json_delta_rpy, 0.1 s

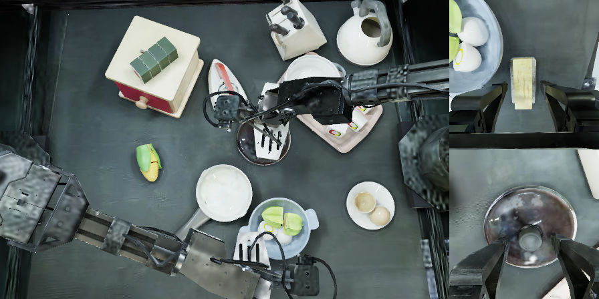R 73 -85 27, 2 11 -99, 98 -19 0, 48. L -205 -38 36, 0 -14 -99, -100 3 -1, 46. Camera -157 12 819, 25 -1 -97, -4 -100 1

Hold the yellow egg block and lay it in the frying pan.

{"left": {"grip": 0.65}}
